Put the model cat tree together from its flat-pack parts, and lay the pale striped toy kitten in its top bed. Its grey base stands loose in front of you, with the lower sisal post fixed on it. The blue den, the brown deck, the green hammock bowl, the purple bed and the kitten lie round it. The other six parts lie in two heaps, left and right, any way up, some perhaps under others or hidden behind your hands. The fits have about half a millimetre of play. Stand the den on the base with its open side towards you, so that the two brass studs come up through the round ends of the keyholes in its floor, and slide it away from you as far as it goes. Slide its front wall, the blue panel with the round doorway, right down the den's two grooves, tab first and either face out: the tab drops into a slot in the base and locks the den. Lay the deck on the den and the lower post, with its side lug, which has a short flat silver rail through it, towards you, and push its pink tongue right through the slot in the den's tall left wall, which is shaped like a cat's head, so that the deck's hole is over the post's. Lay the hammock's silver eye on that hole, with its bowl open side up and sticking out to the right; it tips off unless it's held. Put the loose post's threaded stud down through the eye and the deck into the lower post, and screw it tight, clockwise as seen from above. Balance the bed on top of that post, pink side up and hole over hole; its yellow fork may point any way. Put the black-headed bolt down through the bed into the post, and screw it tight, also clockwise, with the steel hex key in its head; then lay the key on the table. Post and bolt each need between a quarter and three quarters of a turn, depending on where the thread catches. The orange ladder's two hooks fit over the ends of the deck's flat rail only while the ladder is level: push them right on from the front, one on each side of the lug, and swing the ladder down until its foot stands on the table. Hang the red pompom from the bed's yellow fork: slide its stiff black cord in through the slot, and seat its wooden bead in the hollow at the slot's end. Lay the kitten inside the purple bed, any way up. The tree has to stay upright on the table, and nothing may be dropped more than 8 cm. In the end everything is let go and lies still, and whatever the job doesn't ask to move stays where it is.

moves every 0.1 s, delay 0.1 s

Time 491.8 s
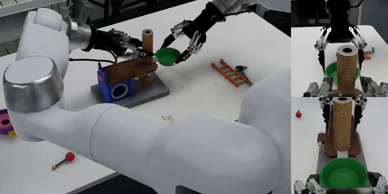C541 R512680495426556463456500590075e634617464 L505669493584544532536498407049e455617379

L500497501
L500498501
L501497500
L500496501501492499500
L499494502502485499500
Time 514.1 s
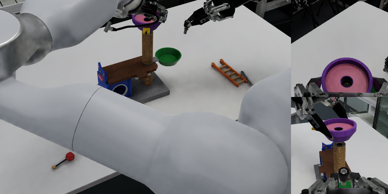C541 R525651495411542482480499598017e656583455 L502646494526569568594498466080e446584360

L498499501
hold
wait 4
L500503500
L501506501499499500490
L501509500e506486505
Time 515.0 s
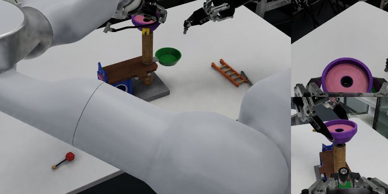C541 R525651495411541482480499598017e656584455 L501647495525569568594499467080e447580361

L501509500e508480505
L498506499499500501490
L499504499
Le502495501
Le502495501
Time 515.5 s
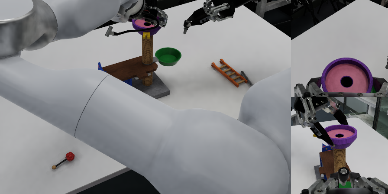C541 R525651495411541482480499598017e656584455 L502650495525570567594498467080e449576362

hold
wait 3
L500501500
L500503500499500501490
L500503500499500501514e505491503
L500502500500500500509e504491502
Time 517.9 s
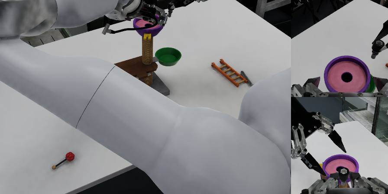C541 R509633491414548482480501598017e649576456 L500644489524571566594499467087e450567354

R458500492501500495490 L486479461508509497500
R475513495501500497490 L483486460509509496500e484509442
R492517500 L488488465509510496500e489511450
R501516503 L491494473506507497500
R501512501 L492494483504504498500
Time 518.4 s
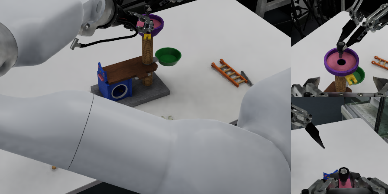C541 R498637489417552483481501598017e640575459 L493637472539559571588499452087e444569334

R500506501 L499496492502503499500
R500504501 L499498498
R500502501
R500502501
R500502501
R500502501
R500502501
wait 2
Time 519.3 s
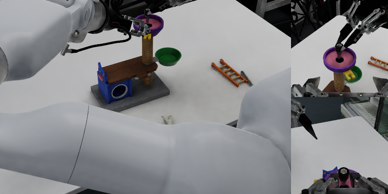C541 R498638489417552483481501598017e639575460 L493636470541558570586499450087e443571329

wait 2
R500503500500500499490
R500506500500500498490
R501508501
R501507501499500498490
R501504501
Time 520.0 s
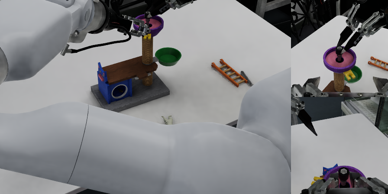C541 R498641489418554483481501598017e639576460 L493636470541558570586499450087e443571329

hold
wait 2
R500503500
R500506500
R500509500
R500509501
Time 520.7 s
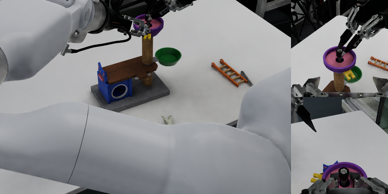C541 R499643489418555482480502598018e638576460 L493636470541558570586499450087e443571329

R499506501
R498503501
R498502501
R499504501
R498503500
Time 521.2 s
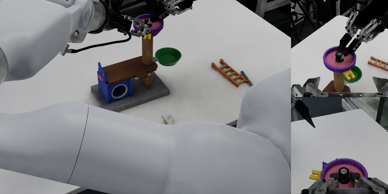C541 R498645489418555482480502598018e637577461 L493636470541558570586499450087e443571329

R497502500
R499500500
R502500501
R502503501
R501506500
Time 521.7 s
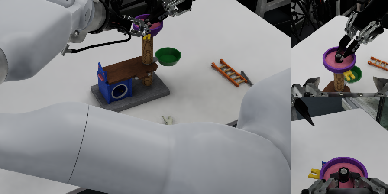C541 R498646489418555482480502598018e637577461 L493636470541558570586499450087e443571329

R500505500
R500503500
hold
R500501500501500500514
R500501500501500500509
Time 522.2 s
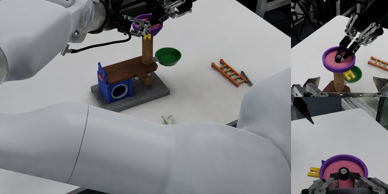C541 R498647489418555483481502598018e637578461 L493636470541558570586499450087e443571329

R500500499500500500507
hold
hold
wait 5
R504499500
R507497501
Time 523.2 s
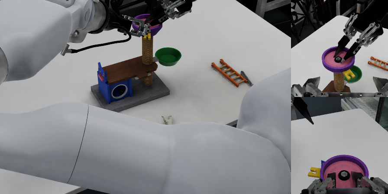C541 R498647489418555483481502598025e639577461 L493636470541558570586499450087e443571329

R520488505
R530479507
R541493507503500491500
R546513502506499482500
R546523498507498478500e510489492
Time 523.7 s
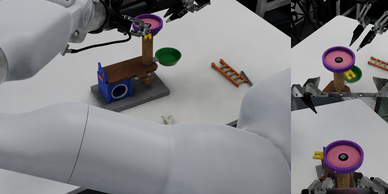C541 R515647491427566485480501598025e645574457 L493636470541558570586499450087e443571329

R546527497506498477500e504489494
R544528496506498477500
R544528497507498476500
R544529495506498476500
R544529495506498476500
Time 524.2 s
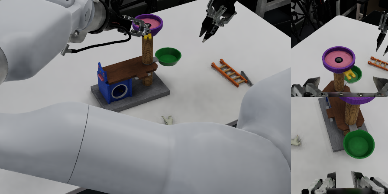C541 R540665490463593492478499598025e643565454 L493636470541558570586499450087e443571329

R545530496506498476500e472471495
R545530496506498475500e465470495
R548530498507498475500
R547530498506498476500
R540527497505498478500e443475493
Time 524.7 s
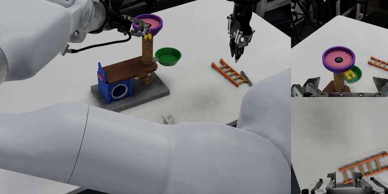C541 R565682488507600503475499597025e628555452 L493636470541558570586499450087e443571329

R535523498505498481500e437477490
R525515500504498487500
R519511500502499491500
R508506500501500495500e481497497
R501502500e488496496
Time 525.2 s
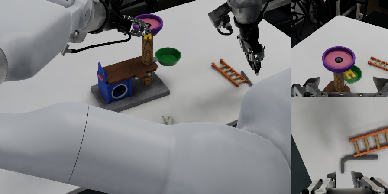C541 R578690487529595507474500597025e610549450 L493636470541558570586499450087e443571329

R498499502
R498498503
R497498503
R497499503
R497499502
R498499502
R498499502
R498499502
R497499502
R497499502
R498499501
R498499501
R498499501
R498499501
R498499501
R498499501
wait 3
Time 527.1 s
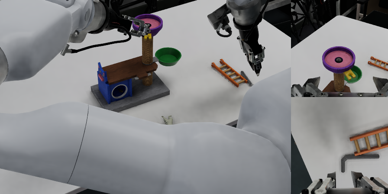C541 R578690488529595508474500596025e606549450 L493636470541558570586499450087e443571329

hold
R503515502
R507529503
R509527500
R508521501e483504501
R507522503e478503499
R509517503
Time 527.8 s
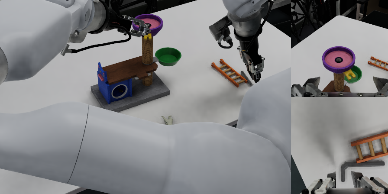C541 R580701489528596508473500596025e603553453 L493636470541558570586499450087e443571329

R507510501
R502504501500500501475e489497496
R502502500500500501475e489496495
R503500501501500499484
R502501499500500499492
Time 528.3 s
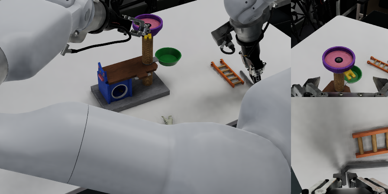C541 R581704490528596508473499596009e598553452 L493636470541558570586499450087e443571329

R502501499500500500492
R502501499500501500492
R502496499
R502491499
R502477500e495481485
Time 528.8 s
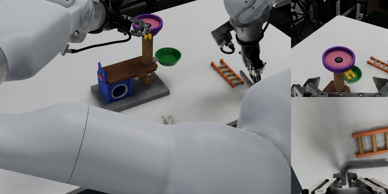C541 R581702489528596508474499596009e598551451 L493636470541558570586499450087e443571329

R503468499e495475479
R501477501
R503494499
R503502497
R502501498
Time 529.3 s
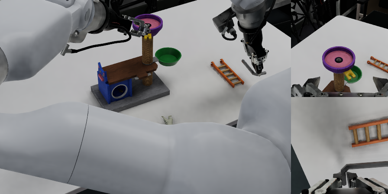C541 R581694490528596509474499597009e598545446 L493636470541558570586499450087e443571329

R502501498
R502501498
R502501498
R502501499
R502501499
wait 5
R489490499499500506492 L492506498501500500465
R478480499498501512492 L485511496501500500465
R464465502498503519492 L476521495501499499474
R457459501497504522492 L471525497502499499492
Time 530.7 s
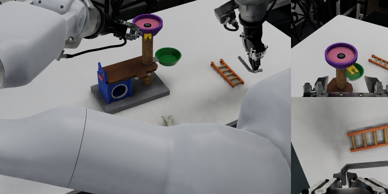C541 R573687489513599505476499597009e606542444 L489639469542556572586500449054e442574328

R453455502496504524492e541486488 L476533502501499498500
R452456503496503525492 L484536509501499498500
R452456505497504526492 L501534516501500499500e495517522
R451457503497504526492 L512531521501500499500e497517528
R450459503497504526492 L522523525
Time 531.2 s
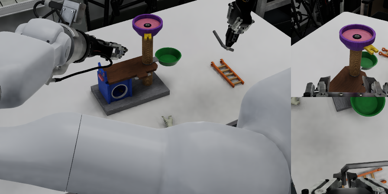C541 R548665488469595498484497599008e626540441 L485654475543552574586500450053e441581334

R449460503496504527492 L524521524501500499500
R448462504496504528492e538527512 L526518525
R448464504496505528492e535532515 L526518524501500499500
R446467502495505529492 L524515523e503516528
R445468501495504530492 L521515521e504517525
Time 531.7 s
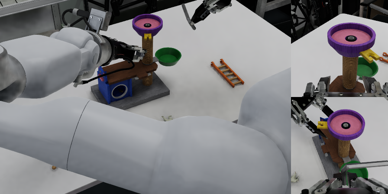C541 R520644490426568496493499600008e641552446 L497663487543550575587500450053e442585349

R445472500495504530492 L514512518
R445474501495505530493 L510509514
R461492500496503521493e495536521 L505506512
R478509501497502512493e495531517 L505506511
R491511504499502505493 L503504508
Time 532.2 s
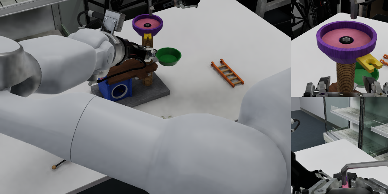C541 R499636489405531497498504600008e642566455 L502668493544550575586500450053e443590357

R497509503 L502503506
R498502503 L501501504
R499500502 L501500502
R499498502
R499498502
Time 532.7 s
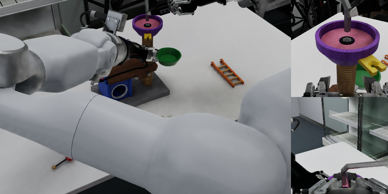C541 R498638490405530497498504600008e641570457 L503669494543550575586500450053e444590359

R499498502
R499498502
R499498501
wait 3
R501502500499500500493 L499501501501500500487
R501505500 L500501501501500500487
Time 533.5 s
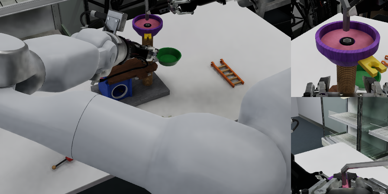C541 R498638490405530498499504600008e641570457 L503668495544550575587500450050e444590359

R502506500 L500502501500500500491
R501504500 L500501501500500500460
R501502500 L500500500500500500460
R501502500 L500500499500500500471
R501502500 L499500500500500500472
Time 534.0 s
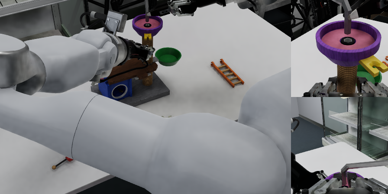C541 R498639490405530497499505600008e641570458 L503669495544550575587500450030e444591360

R501502500 L499500500500500500472
R501502500 L499500500500500500472
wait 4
R500503500499500501493
R500506500
R500506501499501500493
R500504501
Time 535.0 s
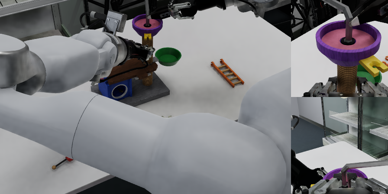C541 R498641490404529497499506600008e641571458 L503669495544550575587500450030e444591360

R500505500
R500506499500501500493
R499504499
R499502499
hold
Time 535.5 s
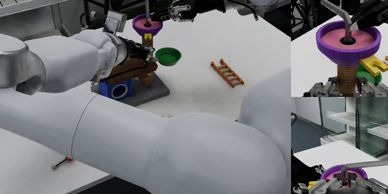C541 R498643490404529499500506600008e640572458 L503669495544550575587500450030e444591360

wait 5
R500502500
R500505500499499499493
R500504501
R501502501
R501502501
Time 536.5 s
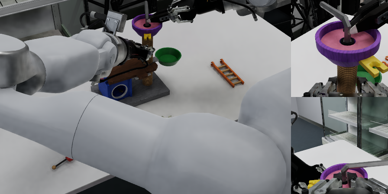C541 R498644490404529497499506600008e639572459 L503669495544550575587500450030e444591360

R501502501
R501503501
R501503501
R501502501
R501502501
R501502501
R501502501
R501502501
R501502501
R501502501
R501501500
R500500500
R500500500500500500514
R500500500500500500514
R500500500500500500512
R499498499
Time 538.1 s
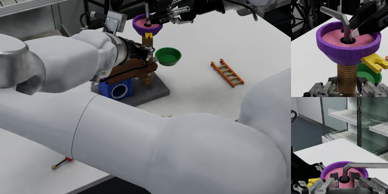C541 R498644490405530497499507600020e640572459 L503669495544550575587500450030e444591360

R499498499
R499497499
R499497499
R499498499
R499498499
R499497499
R499497499
R499498499
R499498499
R499497499
R499497499
R499498499
R499498499
R499497499
R499497499
R499498499
R502496499
R506495499
R523488501502498500500
R537482501504497499500
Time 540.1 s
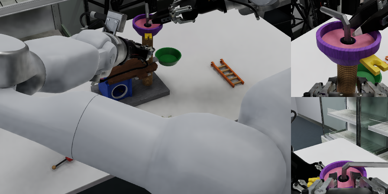C541 R502644490405532496498506600021e641571458 L503669495544550575587500450030e444591360

R520477507513491494500
R496478506521484488500e487480497
R484475511525482487479e471477501
R484477514524483488479
R483483513524482487488
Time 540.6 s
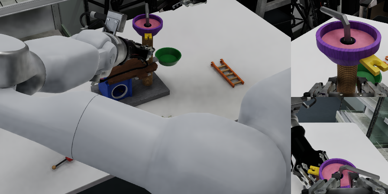C541 R505637492416553487471477593000e637562454 L503669495544550575587500450030e444591360

R483486513524482487500
R483490513524482487500
R484493512525482486500
R484498512525482486500e461489496
R484501511524482486500e462493496
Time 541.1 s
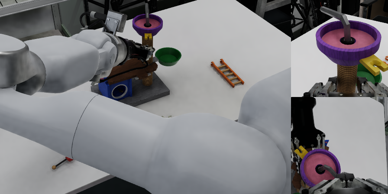C541 R498637498439579493435455561000e615552452 L503669495544550575587500450030e444591360

R483506509522482487500
R482509508523481486500
R487516508519485489500
R490520505514489492500
R497521502506494495500e493510506
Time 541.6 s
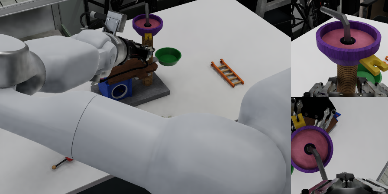C541 R493645504457590510413456524000e598549450 L503669495544550575587500450030e444591360

R498517497501497499500e502513510
R499511498
R499507497
R499503496
R499501497
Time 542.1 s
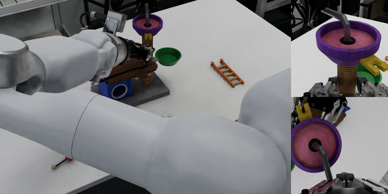C541 R492651503458590510412457522000e597552451 L503669495544550575587500450030e444591360

R499500497
R499500498
R499499498
R499499498
R499499498
R499499498
R499499498
R499499498
hold
R508499501
R516500504
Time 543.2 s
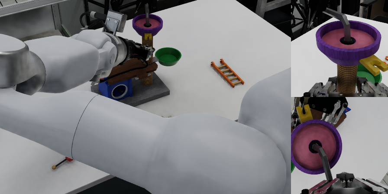C541 R493651503458590509412457521000e599552452 L503669495544550575587500450030e444591360

R522500505
R522501502
R522501498e522499502
R522501496e523499502
R521501491
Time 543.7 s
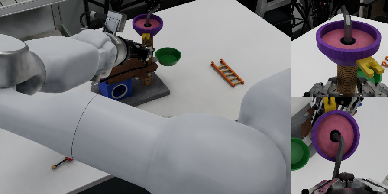C541 R504650504458590509412457521000e608551452 L503669495544550575587500450030e444591360

R519501489
R518501487
R517501485
R514501482
R513502481
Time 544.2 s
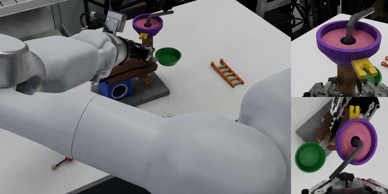C541 R512650498458590509412457521000e617548450 L503669495544550575587500450030e444591360

R508501488e512501499
R505501489e510502500
R504501487
R504501485
R502500492
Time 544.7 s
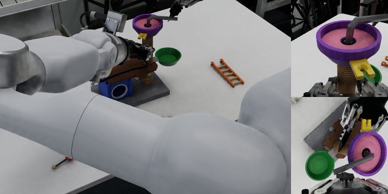C541 R514651491458590509412457521000e622547449 L503669495544550575587500450030e444591360

R501500494
R500500494
R500499492
R500499492
R500499492
